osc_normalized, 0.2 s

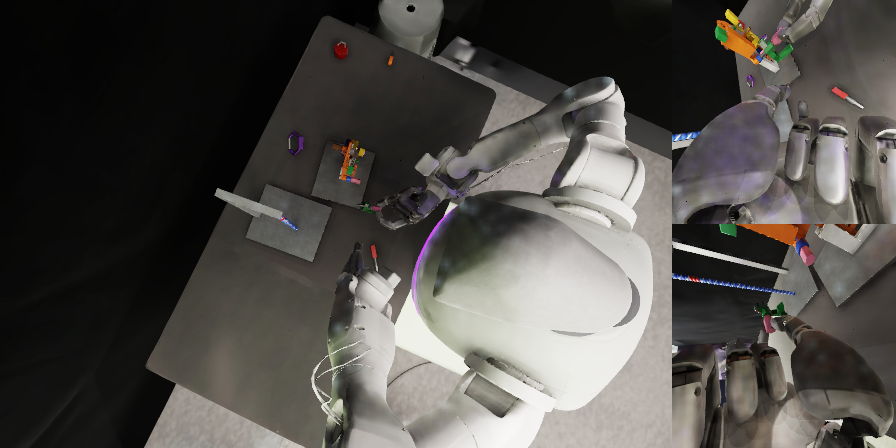R 305 -52 166, 90 42 -13, 29 -78 -55, 11, tips -47 -78 195, -45 -94 194, -29 -70 100, -9 -76 95, 8 -85 85. L 304 61 173, 7 -82 -57, -18 55 -82, 22, tips -45 81 193, -43 110 192, -23 78 97, -4 79 90, 17 85 83. Camera 347 107 1089, 4 -9 -100, -90 -44 0

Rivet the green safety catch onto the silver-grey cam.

[0.000, -0.077, 0.011, 0.005, 0.017, -0.039, 1.00, 0.000, 0.000, 0.000, 0.000, 0.000, 0.000, 0.000, 0.000, 0.000, 0.000, 0.000, 0.000, 0.000, 0.000, 0.000, 0.000, 0.000, 0.000, 0.000, 0.000, 0.000, 0.50, 0.000, 0.000, 0.000, 0.000, 0.000, 0.000, 0.000, 0.000, 0.000, 0.000, 0.000, 0.000, 0.000, 0.000, 0.000]
